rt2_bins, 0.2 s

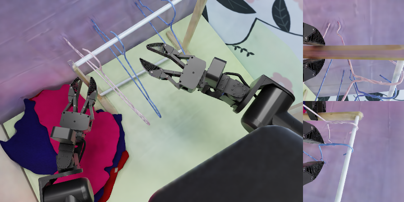R 393 -125 400, 89 45 -4, 45 -88 15, 34. L 475 50 296, 72 -69 0, -69 -72 -9, 25. Camera 155 33 968, 22 -16 -96, -59 -81 0

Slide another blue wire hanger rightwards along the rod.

0 128 140 128 129 128 128 170 128 128 128 128 128 128 255
